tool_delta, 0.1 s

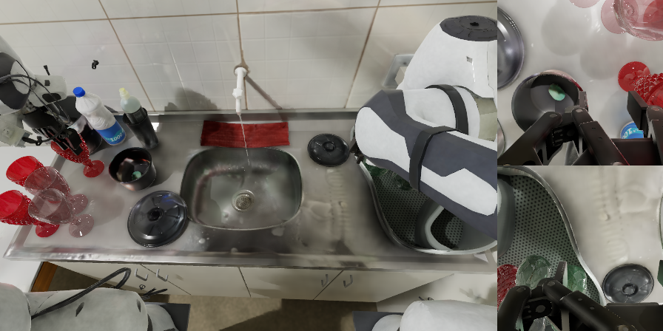R 263 533 340, 3 100 8, -96 0 29, 88. L -531 566 451, -5 100 -3, -92 -3 40, 44. Camera 914, -5 83 55, 100 7 0

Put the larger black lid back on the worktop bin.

R500500500500500500501 L506467510501499486499
